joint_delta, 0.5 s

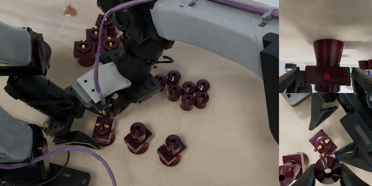R joints 55 111 83 -58 -27 -89, 154 121 111, -33 31 -89, 59 81 6, 28. L joints 16 83 22 -48 44 -67, 124 144 43, -3 -73 -69, 100 -1 -3, 65. Camera -117 2 711, 45 12 -89, 25 -97 0

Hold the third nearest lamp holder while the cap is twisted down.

R500500500500500500472 L499522514497500500438
